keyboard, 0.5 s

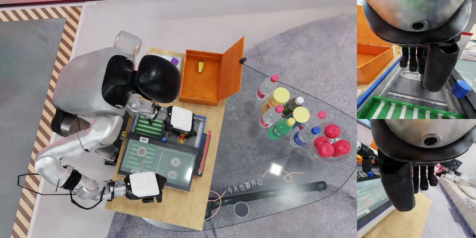R -83 1159 47, 17 97 -19, 92 -9 37, 34, tips 6 89 208, -10 172 200, -14 78 131, -32 79 122, -52 87 115. L 23 1257 282, -6 86 -51, -98 6 21, 21, tips -57 -95 195, -70 -164 185, -50 -79 119, -66 -79 108, -83 -83 96. Camera 1457, 0 96 27, 100 0 0

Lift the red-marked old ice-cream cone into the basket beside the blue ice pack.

R> z7 L> a15 r41 w14 k4 e2 j4 x21
